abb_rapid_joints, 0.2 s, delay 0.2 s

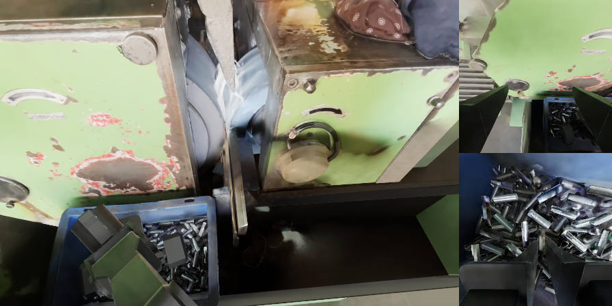R joints 45 129 78 -19 1 28, 331 80 66, 26 22 -94, 30 -94 -14, 7. L joints 0 69 73 -43 1 0, 354 250 411, 78 -1 -62, -1 -100 1, 86. Camera 179 -101 640, 60 -5 -80, -8 -100 0
T_ROB_R: MoveAbsJ [45.2,128.5,77.9,-19.4,1.4,28.5], vmax, fine, tool0;
T_ROB_R: g_MoveTo 7.5;
T_ROB_L: MoveAbsJ [0.4,69.3,73.3,-42.7,1.1,0.4], vmax, fine, tool0;
T_ROB_L: g_MoveTo 86.0;

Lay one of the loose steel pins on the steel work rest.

T_ROB_R: MoveAbsJ [45.3,127.9,78.4,-20.9,1.8,28.4], vmax, fine, tool0;
T_ROB_R: g_MoveTo 0.0;
